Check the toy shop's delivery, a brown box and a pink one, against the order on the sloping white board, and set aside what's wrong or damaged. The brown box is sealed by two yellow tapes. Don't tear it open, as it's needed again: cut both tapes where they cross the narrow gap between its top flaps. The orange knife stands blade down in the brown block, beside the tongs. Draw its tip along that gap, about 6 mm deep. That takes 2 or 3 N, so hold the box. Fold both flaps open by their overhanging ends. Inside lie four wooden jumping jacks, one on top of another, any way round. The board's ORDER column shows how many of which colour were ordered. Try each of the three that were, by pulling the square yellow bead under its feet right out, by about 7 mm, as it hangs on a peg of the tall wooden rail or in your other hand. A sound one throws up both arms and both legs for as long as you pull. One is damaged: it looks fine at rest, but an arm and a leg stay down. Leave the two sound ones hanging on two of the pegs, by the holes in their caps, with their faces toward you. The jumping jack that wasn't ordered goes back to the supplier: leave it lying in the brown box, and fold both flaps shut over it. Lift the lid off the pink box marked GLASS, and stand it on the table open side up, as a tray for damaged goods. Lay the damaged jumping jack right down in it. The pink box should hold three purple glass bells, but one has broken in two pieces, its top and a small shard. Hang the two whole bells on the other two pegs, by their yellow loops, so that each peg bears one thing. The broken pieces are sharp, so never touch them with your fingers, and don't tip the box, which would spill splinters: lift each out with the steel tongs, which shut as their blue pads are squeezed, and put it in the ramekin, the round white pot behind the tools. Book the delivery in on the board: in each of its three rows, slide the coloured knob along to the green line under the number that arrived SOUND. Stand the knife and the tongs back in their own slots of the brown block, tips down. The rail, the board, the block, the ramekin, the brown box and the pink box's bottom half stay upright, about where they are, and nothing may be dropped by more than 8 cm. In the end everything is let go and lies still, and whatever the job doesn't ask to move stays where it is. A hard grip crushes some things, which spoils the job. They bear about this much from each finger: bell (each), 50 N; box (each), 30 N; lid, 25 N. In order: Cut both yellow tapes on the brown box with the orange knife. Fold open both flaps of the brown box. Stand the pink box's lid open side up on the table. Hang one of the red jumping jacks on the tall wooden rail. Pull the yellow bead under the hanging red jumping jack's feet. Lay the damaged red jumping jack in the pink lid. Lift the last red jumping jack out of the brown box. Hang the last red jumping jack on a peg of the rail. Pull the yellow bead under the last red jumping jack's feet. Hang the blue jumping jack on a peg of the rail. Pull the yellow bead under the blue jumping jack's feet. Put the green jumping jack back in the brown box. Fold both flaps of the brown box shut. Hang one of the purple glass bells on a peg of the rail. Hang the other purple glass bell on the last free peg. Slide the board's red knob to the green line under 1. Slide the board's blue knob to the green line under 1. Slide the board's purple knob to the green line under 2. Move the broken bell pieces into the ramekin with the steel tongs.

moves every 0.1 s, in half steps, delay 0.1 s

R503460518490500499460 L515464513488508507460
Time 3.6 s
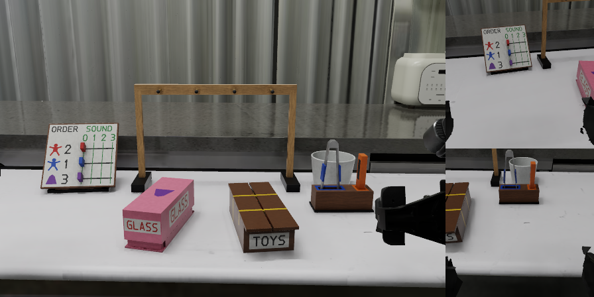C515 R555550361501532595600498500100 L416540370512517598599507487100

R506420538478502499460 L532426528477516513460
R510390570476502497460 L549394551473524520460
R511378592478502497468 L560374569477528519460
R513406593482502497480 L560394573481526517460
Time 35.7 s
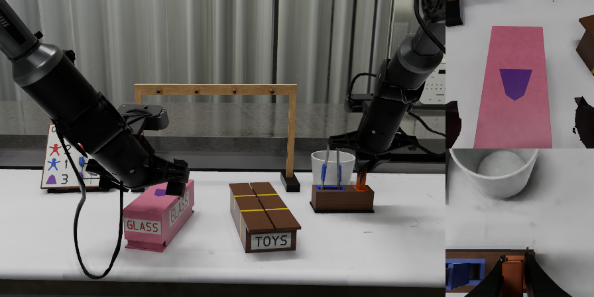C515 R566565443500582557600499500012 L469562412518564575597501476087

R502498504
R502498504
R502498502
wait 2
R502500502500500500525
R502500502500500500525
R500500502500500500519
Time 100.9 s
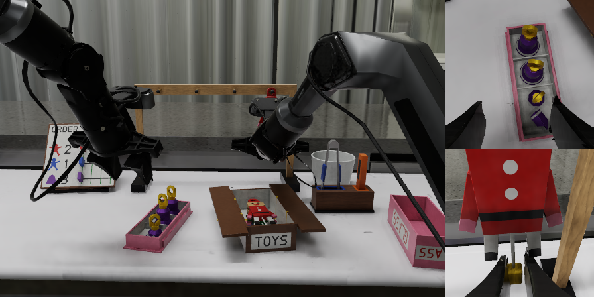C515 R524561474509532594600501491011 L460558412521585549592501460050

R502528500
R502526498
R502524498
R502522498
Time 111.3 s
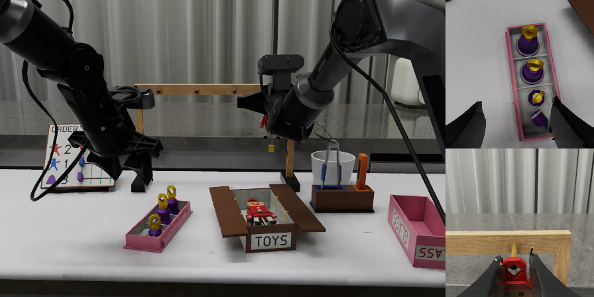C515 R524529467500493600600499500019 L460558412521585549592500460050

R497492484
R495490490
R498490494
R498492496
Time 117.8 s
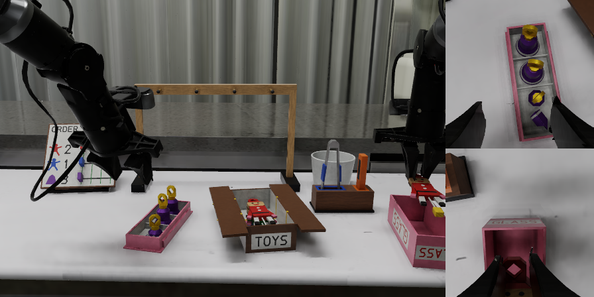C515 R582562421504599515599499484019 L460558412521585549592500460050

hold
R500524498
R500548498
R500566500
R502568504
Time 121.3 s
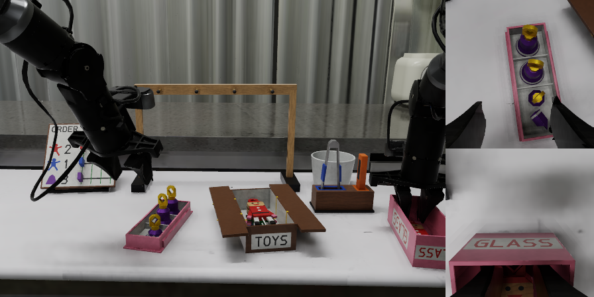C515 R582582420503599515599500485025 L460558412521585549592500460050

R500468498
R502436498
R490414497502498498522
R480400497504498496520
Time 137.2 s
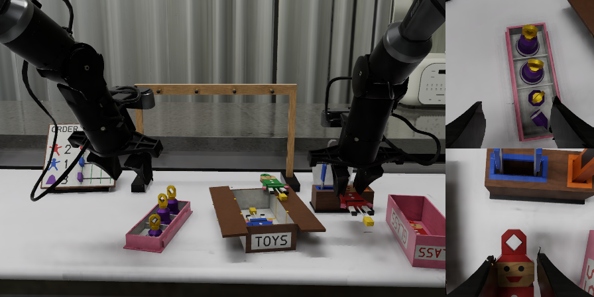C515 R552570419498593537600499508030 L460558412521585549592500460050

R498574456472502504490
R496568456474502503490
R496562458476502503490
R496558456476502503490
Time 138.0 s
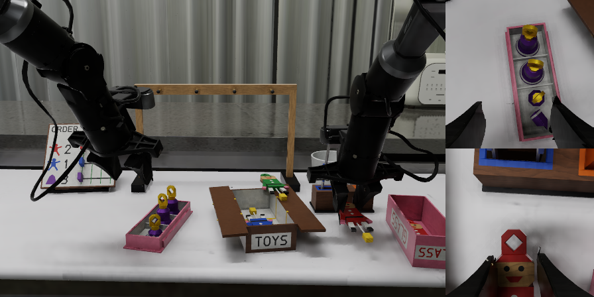C515 R552575419498593536600499508030 L460558412521585549592500460050

R495546454476502503490
R496538458478502503490
R496524470484500501517
R499512482490500501517
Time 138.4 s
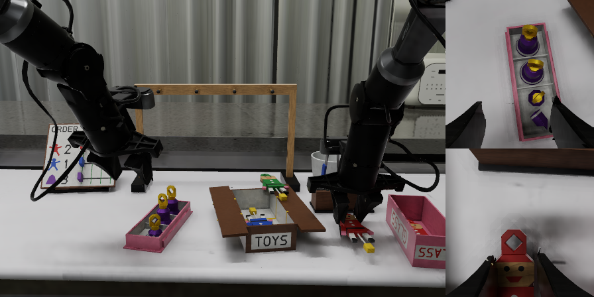C515 R551580415497596529600501507032 L460558412521585549592500460050

R499504490496500500512
R500502494
hold
hold
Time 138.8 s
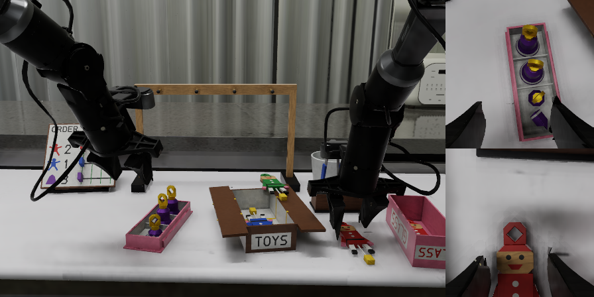C515 R551581414497596527600501507046 L460558412521585549592500460050

R500490500
R500480500
R500482502
R500482504
R500484508
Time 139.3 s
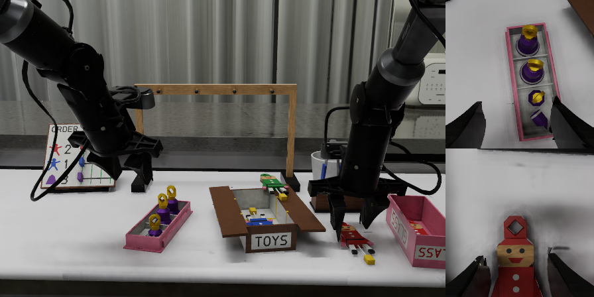C515 R551581412497597525600501507046 L460558412521585549592500460050

R501484510
R501486510
R501486510
R501488510
R500490506
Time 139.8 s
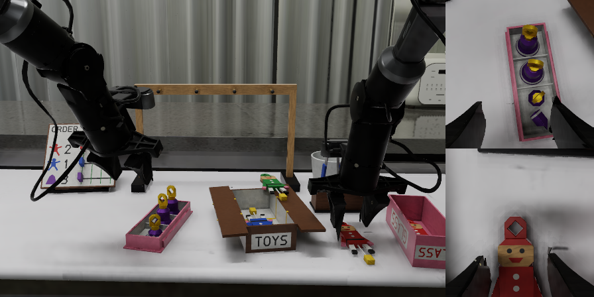C515 R551580413497597525600501507046 L460558412521585549592500460050

R500496504
hold
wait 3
R498508502502500498500
R498514504
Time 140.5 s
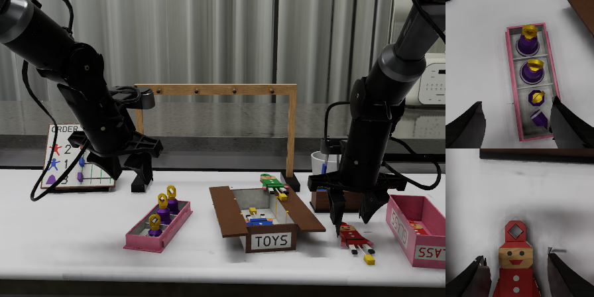C515 R551579414497596526600501507046 L460558412521585549592500460050

R496520506506500498500
R496520504
R496526502
R496528500504498498500
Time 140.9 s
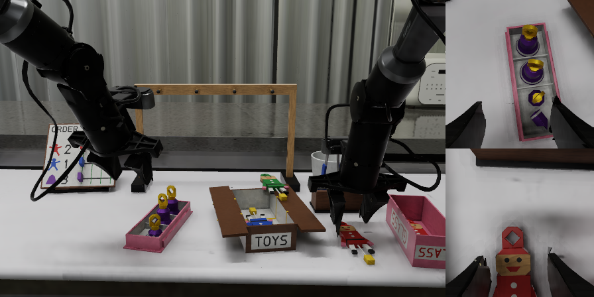C515 R552579415498596529600500505046 L460558412521585549592500460050

R496530500506498498500
R496528500504498498500
R496522498
R496516498
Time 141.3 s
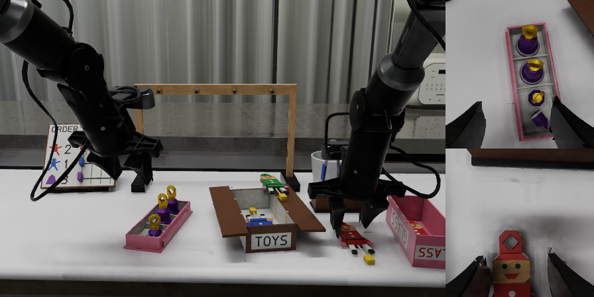C515 R552582415499595532600500505046 L460558412521585549592500460050

R494514496
R494512496
R494512496
R496510496
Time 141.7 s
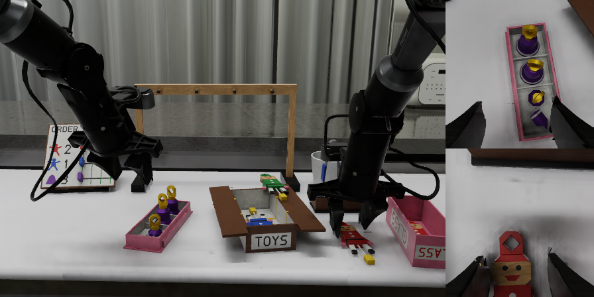C515 R552583415499595532600499506046 L460558412521585549592500460050

R498508498
hold
hold
hold
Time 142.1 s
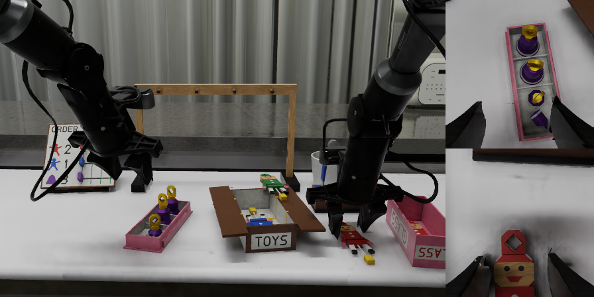C515 R551584415499595532600499506046 L460558412521585549592500460050

hold
R500500500500500500492
R500500500500500498492
R500498500500500500485
R500500500500500500485
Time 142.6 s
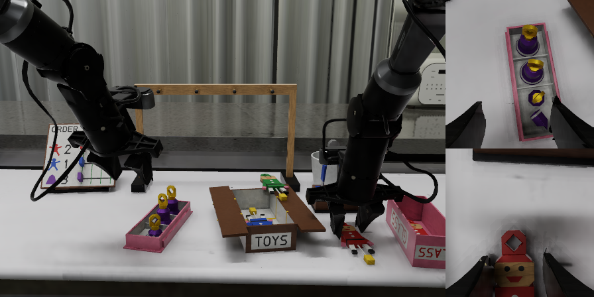C515 R551584415499595532600499506036 L460558412521585549592500460050

R500500500500500500485
R500500500500500500485
R500500500500500500492
R502500500500500500492
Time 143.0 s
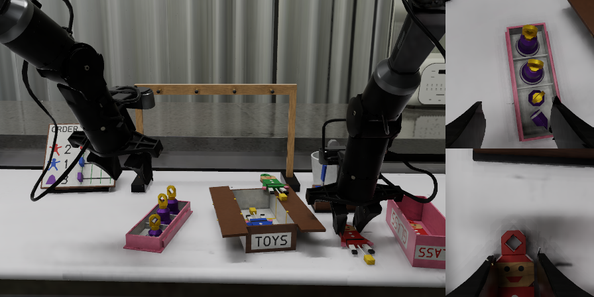C515 R551584415499595532600499506030 L460558412521585549592500460050

R502500500500500500492
hold
R500472500
R498446498
R498424498
R498408502504498500490
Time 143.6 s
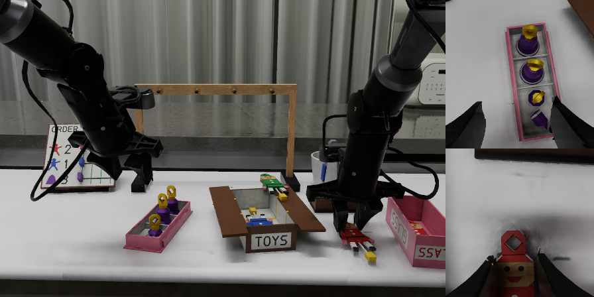C515 R551581414499595531600499506030 L460558412521585549592500460050

R492392506518498501490
R486378507532496502490
R480388509542496506490
R478408509546496507490
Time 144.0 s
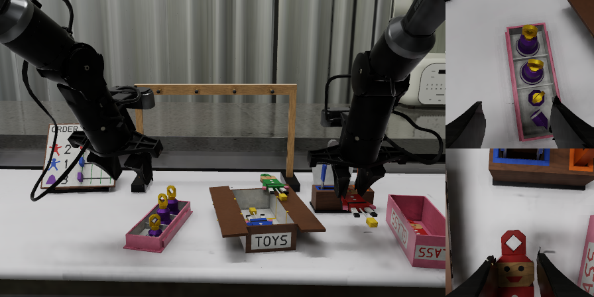C515 R550562415498590543600498508030 L460558412521585549592500460050

R473422518550496507490
R469426524552496507490
R462424530555494509490
R458422534557494511490
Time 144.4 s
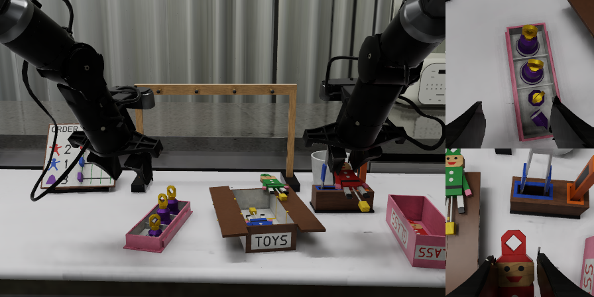C515 R545553416494578563599499511030 L460558412521585549592500460050

R448424541557494511490
R443426547559492511490
R437428554559492511490
R433428556561492511490
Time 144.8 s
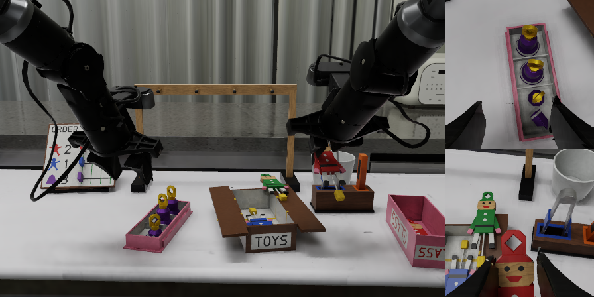C515 R538546421488561578599500515030 L460558412521585549592500460050

R434432566559494513490
R438436572559496511490
R461446556545500510490
R476442567549506509490
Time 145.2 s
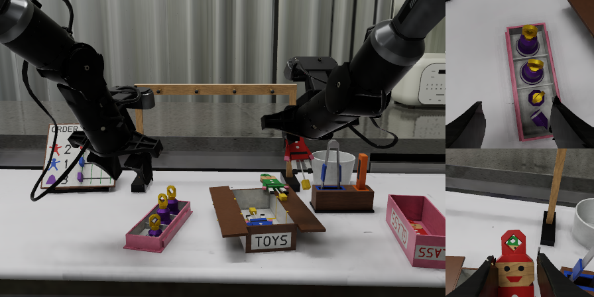C515 R527542428481541589598500520030 L460558412521585549592500460050

R483436583555510509490
R490438571549508509490
R494438572551510509490
R496438578557512509490
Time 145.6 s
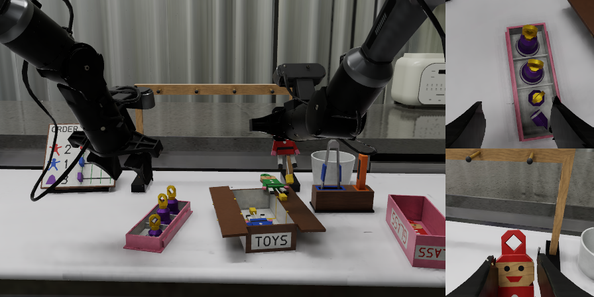C515 R524541439484523596599499517030 L460558412521585549592500460050

R499436586555512509490
R504436576546510507490
R506434564536508506490
R505432552532506506490
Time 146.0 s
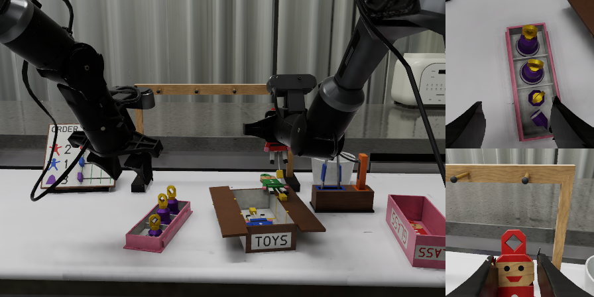C515 R523542450487509599599499513030 L460558412521585549592500460050

R510432534528506504490
R512432527526506505490
R512432527524504505490
R512430527524504505490
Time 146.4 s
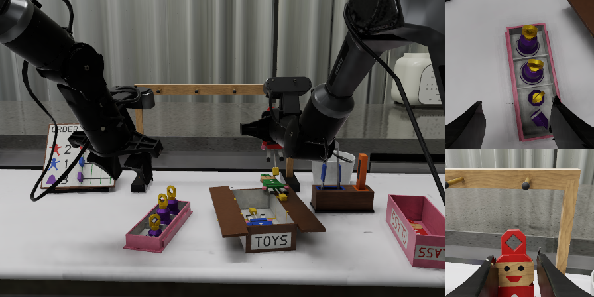C515 R523542456489506599599499511030 L460558412521585549592500460050

R511432525522504503490
R509434524520502503490
R507436524520502503490
R507436524520502503490
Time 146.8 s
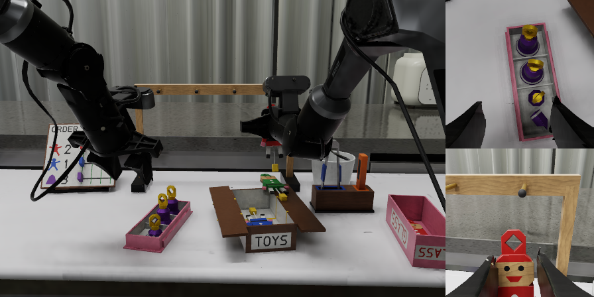C515 R523541459489504599599499511030 L460558412521585549592500460050

R507436518520502503490
R507436512520500503490
R508434508520500503490
R508434506520502503490
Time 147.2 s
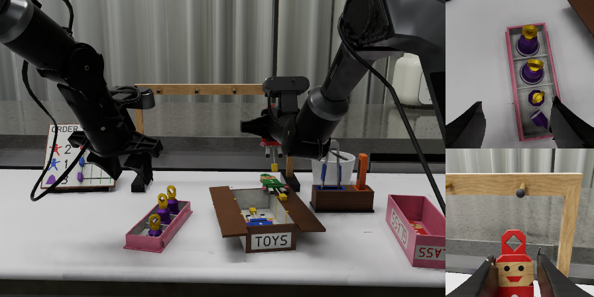C515 R523542461490505599599499510030 L460558412521585549592500460050

R506432506520502503490
R504432506520500503490
R504440504518500503490
R506452500514500503490
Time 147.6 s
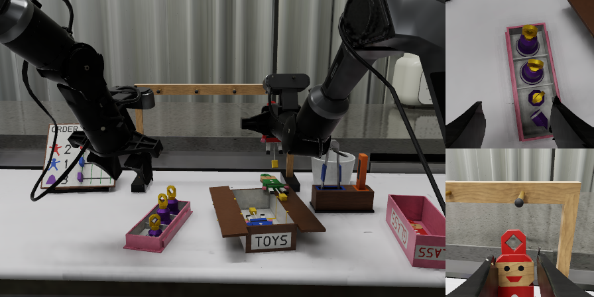C515 R524538462490501599599499510030 L460558412521585549592500460050

R504466498510500501490
R502480498
R500494500
hold
